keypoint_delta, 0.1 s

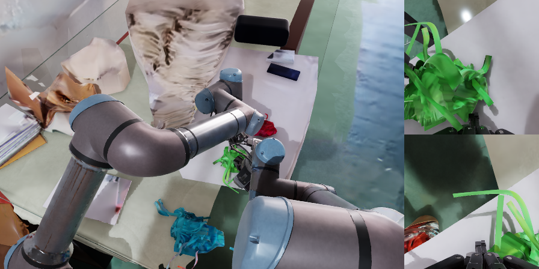R 154 933 530, -10 95 30, -70 -28 65, 0. L 125 932 653, 10 95 -31, -69 29 66, 0. Camera 953, 0 79 61, 100 0 0

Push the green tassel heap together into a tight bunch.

R499499502497499503503502497 L501498498501501498501501498
